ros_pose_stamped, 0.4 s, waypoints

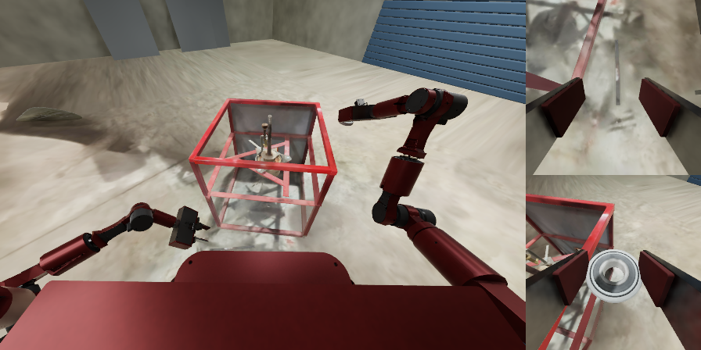R 735 -335 587, 81 11 -57, 14 -99 1, 51. L 427 266 165, 6 -59 -81, -99 -10 0, 57. Base. Camera 96 1 919, 69 0 -73, 1 -100 0
right_pose: {position: {x: 0.7350, y: -0.3348, z: 0.5873}, orientation: {x: -0.884, y: -0.064, z: -0.463, w: 0.030}}
right_gripper: {position: 0.0512}
left_pose: {position: {x: 0.4268, y: 0.2657, z: 0.1654}, orientation: {x: 0.706, y: -0.636, z: 0.232, w: 0.207}}
left_gripper: {position: 0.0571}
base: {forward: 0.0000, left: 0.0000, turn_left: 0.000}

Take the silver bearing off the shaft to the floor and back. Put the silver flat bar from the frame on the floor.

right_pose: {position: {x: 0.7423, y: -0.2009, z: 0.6121}, orientation: {x: -0.885, y: -0.075, z: -0.458, w: 0.037}}
right_gripper: {position: 0.0098}
left_pose: {position: {x: 0.4270, y: 0.2655, z: 0.1654}, orientation: {x: 0.706, y: -0.637, z: 0.232, w: 0.208}}
left_gripper: {position: 0.0581}
base: {forward: 0.0000, left: 0.0000, turn_left: 0.001}
